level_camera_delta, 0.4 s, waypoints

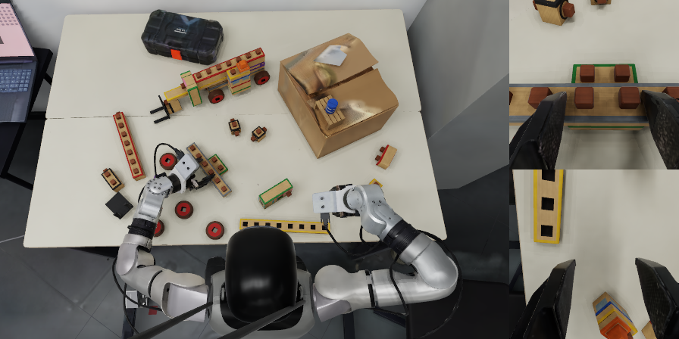R 195 919 219, -23 96 17, -10 -19 98, 45. L -153 993 339, 68 50 53, 61 1 -79, 56. Camera 1034, -1 95 32, 100 1 0

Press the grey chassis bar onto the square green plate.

R500500500500500500501 L493472498502497499501
